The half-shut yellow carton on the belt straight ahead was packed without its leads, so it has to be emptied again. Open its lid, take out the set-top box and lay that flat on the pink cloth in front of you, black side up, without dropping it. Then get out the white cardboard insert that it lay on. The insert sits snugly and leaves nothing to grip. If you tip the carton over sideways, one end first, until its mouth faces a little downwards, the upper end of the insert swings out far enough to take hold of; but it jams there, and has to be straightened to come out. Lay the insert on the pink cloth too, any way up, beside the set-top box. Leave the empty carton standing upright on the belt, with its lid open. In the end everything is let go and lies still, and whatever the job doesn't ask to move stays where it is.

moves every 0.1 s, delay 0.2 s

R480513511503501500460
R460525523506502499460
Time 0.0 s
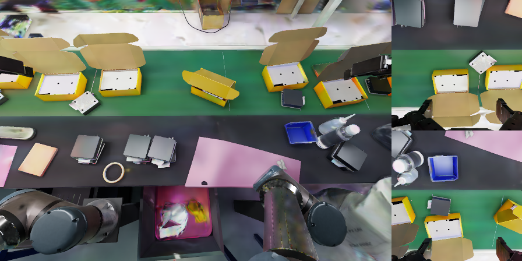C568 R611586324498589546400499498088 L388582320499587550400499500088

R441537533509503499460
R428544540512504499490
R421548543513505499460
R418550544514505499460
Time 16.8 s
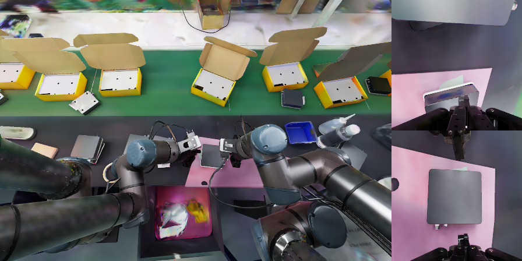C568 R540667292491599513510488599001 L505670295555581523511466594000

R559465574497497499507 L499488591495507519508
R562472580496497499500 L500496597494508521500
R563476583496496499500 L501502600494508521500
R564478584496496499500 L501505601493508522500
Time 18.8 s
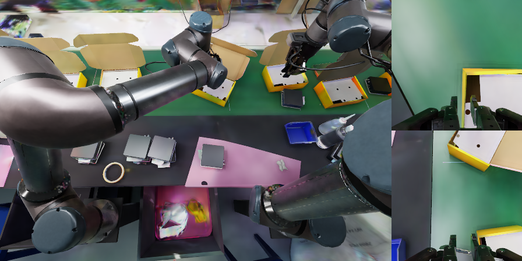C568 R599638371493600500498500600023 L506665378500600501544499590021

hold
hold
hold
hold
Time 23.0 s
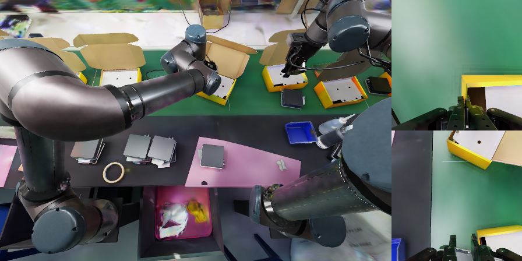C568 R599638372493600500498500600023 L504676379505600498544499590003

L509421493489477453497
L509420493489477451497
L508419492489476450497
L507419492490476449497
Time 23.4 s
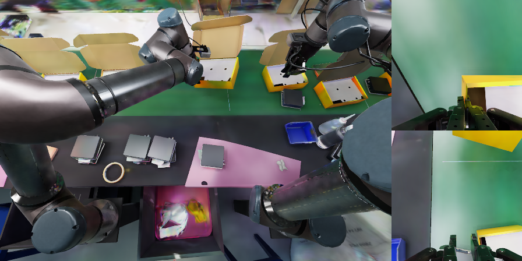C568 R599638372493600500498500600023 L506659378539592494527494596003

L506418492493477449497
L505418491496477448497
L504419490501478448497
L504420489505479448497
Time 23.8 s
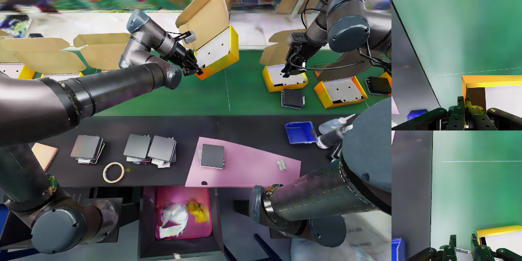C568 R599638372493600500498500600023 L509641377574567501504495600003

L503423489509479449497
L503423489511478448497
L502420488513476446497
L502418488514475444497
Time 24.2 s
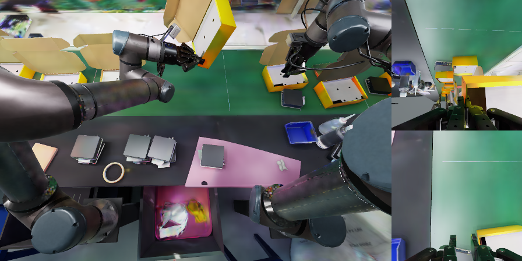C568 R599638372493600500498500600023 L510625377591538515486494599003

L501416487515475443497
L500415486516475442497
L498434488512481454497
L497455490508488468498
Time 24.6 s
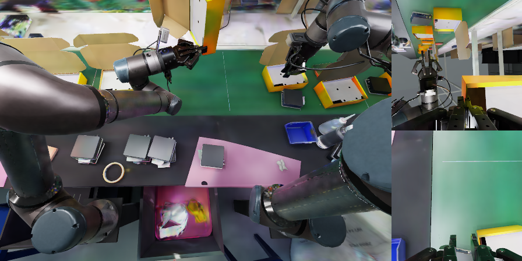C568 R599638372493600500498500600023 L512606375592493538461493592003

L496475493504494481498
L498487496502497491498
L499493498501499496498
L500496499
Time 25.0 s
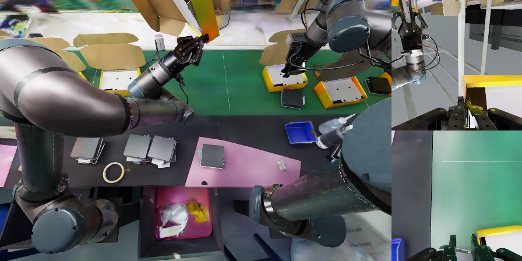C568 R599638372493600500498500600023 L512594373580463547449499586003

L501498499
L501499500
hold
hold
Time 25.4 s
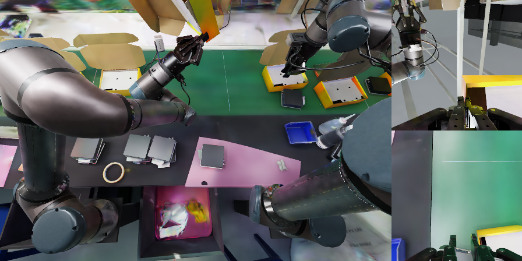C568 R599638372493600500498500600023 L511592372578460548448500585003

hold
hold
hold
hold
hold
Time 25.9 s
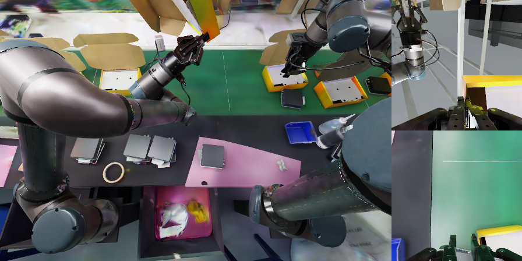C568 R599638372493600500498500600023 L512592372579460547448500586003

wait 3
L500518497494503512498
L501537495489506526498
L501555493484510538498
L501568491480512546498
L499575489478513550498
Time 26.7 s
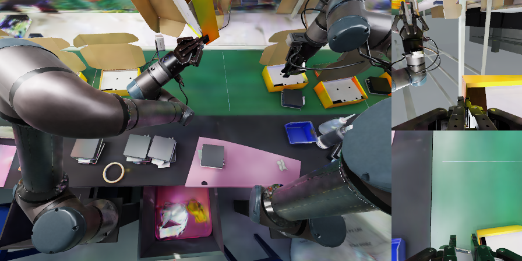C568 R599638372493600500498500600023 L512596372583469547450499587003

L498578488477514552498
R481506509 L497580486478514553498
R463513518 L496580485478514554498
R445519527 L495580485480514555498
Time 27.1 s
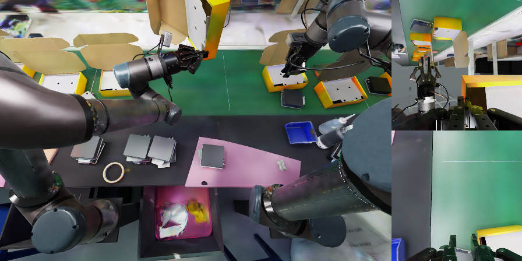C568 R599638372493600500498500600023 L513613371591513540460496591003

R433523534 L495580484482514556498
R427525537 L495579484485514557498
R424527538 L494580484488515559498
R422527538 L493579484490516559498
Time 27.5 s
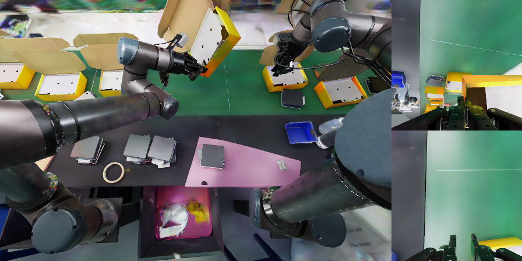C568 R588642377493600499498501600023 L512632369578557525471497596003

R422527538 L493577485491516559498
R423529536 L493579486491516558498
R425530535 L493581487492515557498
R432530529 L495575490494512545498
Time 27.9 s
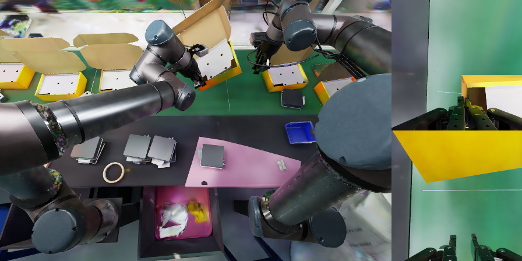C568 R570648386494600499498501600023 L511652366543590510484496599003

R438530525 L496569492496509532498
R444531520 L498556495497506519498
R448531517 L499547497498503510498
R461524512 L500532498499502505497
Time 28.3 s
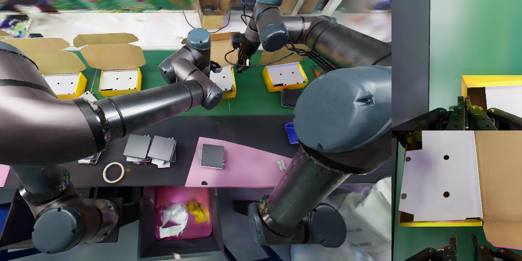C568 R555655392494600499498500600023 L510668364508600502495498600003

R474517508 L500521499
R485510505 L501512499
R492505503 L500508499
R496502502 L500505499
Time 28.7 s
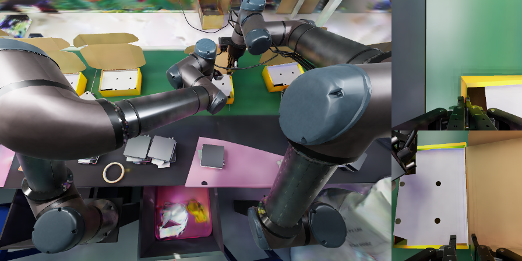C568 R543662396494600499498500600023 L510678363500600501498499600003

L500504499
R502499500 L500502500
R503498499
R503498499
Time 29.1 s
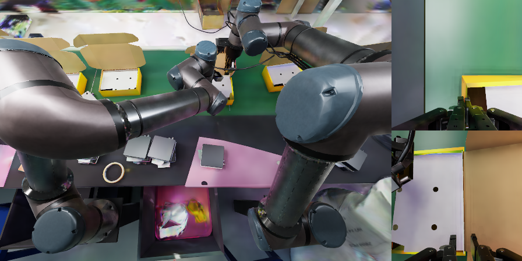C568 R541663397493600500498500600023 L510680363500600501498499600003

R503498499
R503498499
R502498499
hold
hold
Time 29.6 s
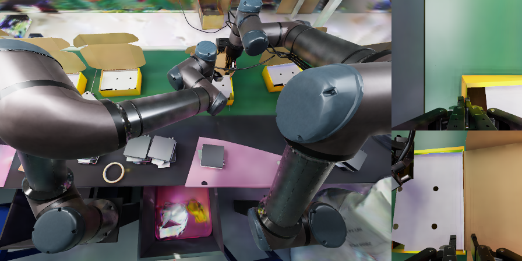C568 R542663397493600499498500600023 L510680363500600501498499600003

hold
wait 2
R494508501500499496500 L500500499500500500514
R489516502500499492500 L500500499500500500510
R489525502500499493500 L500499499500500500510
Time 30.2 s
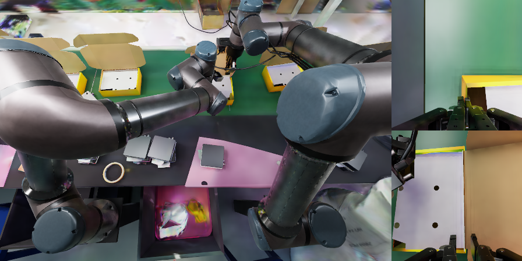C568 R542662396493600500498500600023 L510680363500600501498499600003

R491531502500499494500 L500497499500500500510
R495529502500499496500 L500479499
R497526501 L500462499
R498520500 L489444497
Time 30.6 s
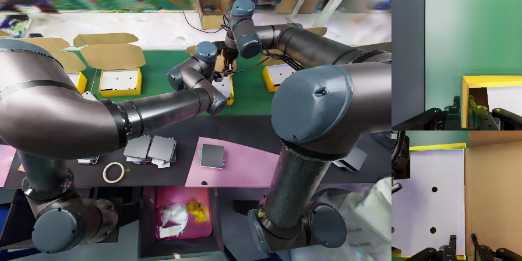C568 R540667397499600500498500600023 L510680363499600500499500600013

R499514500 L478431495
R499509500500500500478 L459426491
R499506500500500500478 L444424489
R499503500500500500478 L431427485
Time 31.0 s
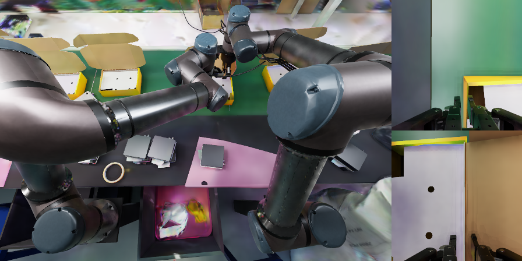C568 R539671397500600500497500600023 L509672362499600500499500600013

L422430484
R500500500500500501493 L416434483
R500500499 L412437482
R500502499500500503500 L410439482
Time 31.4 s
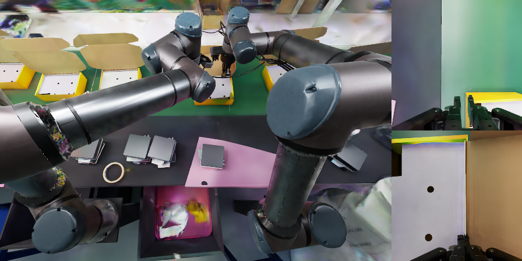C568 R539672397500600500497500600002 L493653358499600500499500600013

R500504500500500505500 L409440481
R501503500500500506499 L431454485
R501501501500500507499 L453468489
R501496501500500508499 L473481493
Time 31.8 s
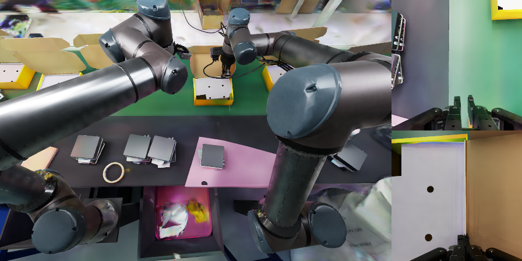C568 R539674397498600500497500600002 L472639354499600500499500600013

R500491501500500508499 L486489497
R500483500500500507499 L494494499
R500475501500500505499 L499498500
R501465501501500504499 L503501501
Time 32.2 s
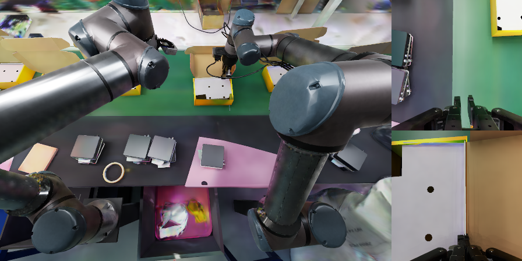C568 R539674397492600499497501600002 L462632352500600500499500600013

R501457501 L505502501
R501451501 L505503501
R501448501 L505503501
R501458501 L504503501
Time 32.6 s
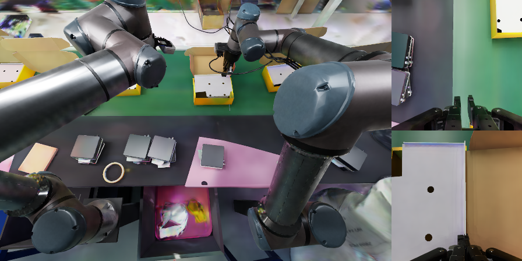C568 R539668397488599499497501600002 L461631352500600501498499600013

R501469501 L503502501
R501480501
R501487501
R501492501
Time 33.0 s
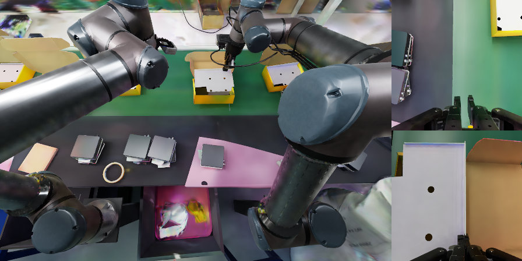C568 R539659397488599499497500600002 L463632352500600501498499600013

R501496501
hold
R500502500
R500503500
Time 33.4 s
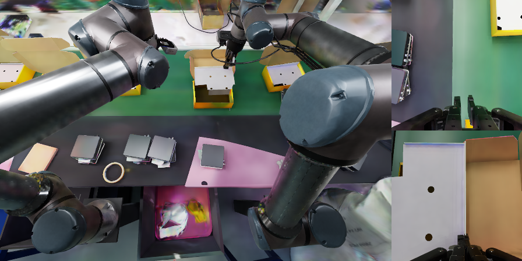C568 R539655397488599500497500600002 L463632352500600501498499600013

R500503500
R500503500
R500503499
R500503499
R500503499
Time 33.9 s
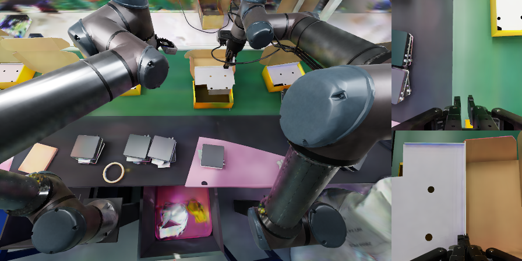C568 R539655397488599500497499600002 L463632352500600501498499600013

R500502500
hold
hold
hold
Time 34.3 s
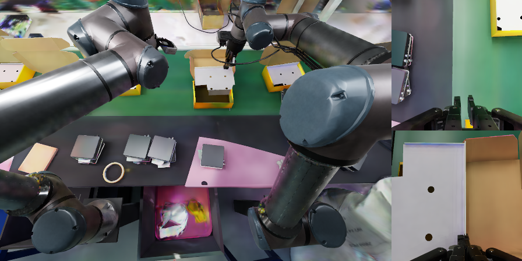C568 R539656397488599500497500600002 L463632352500600501498499600013

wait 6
R508495480
R517490461
R527490437500503500499
R535492420500505500499
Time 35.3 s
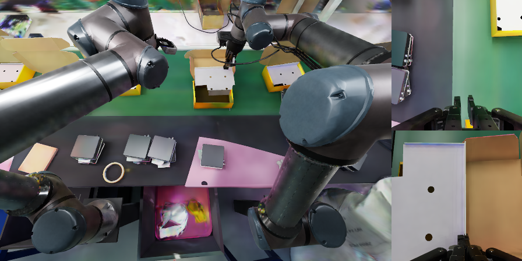C568 R540656396488599500497500600002 L463632352500600501498499600013

R540498408500506500499
R543502401500507501499
R544505398500508501499
R544506396500508501499
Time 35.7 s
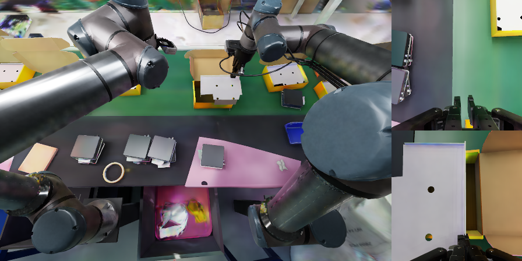C568 R546654382488599500499500600002 L463632352500600501498499600013

R544507396500509501499
R543508395501509501499
R543508395501509501499
R543508395501509502499
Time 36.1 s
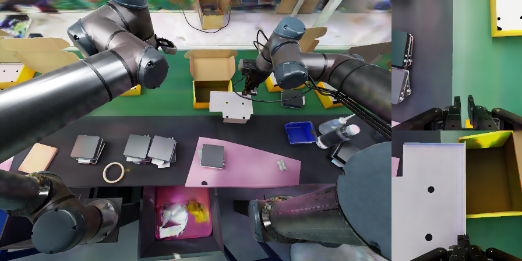C568 R559655354487599500507501600002 L463632352500600501498499600013

R543509396500509502499
R543509396500509502499
R543510396500508501499
R542510396500508501499
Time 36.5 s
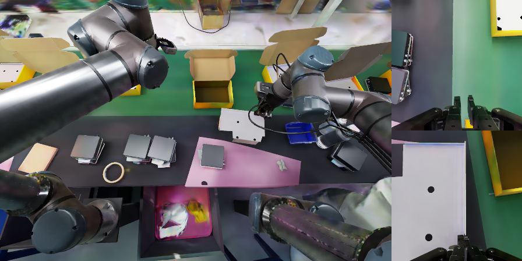C568 R570656329486599502514500599002 L463632352500600501498499600013

R536521409500507501499
R530531423500506501499
R519543447500505501499
R511552467500503501499
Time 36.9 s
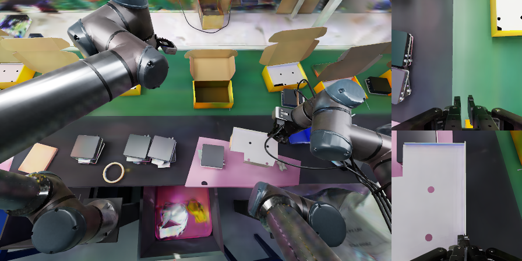C568 R581659305485599503521500598002 L463632352500600501498499600013

R505547482
R502540492
R501527496
R500517498
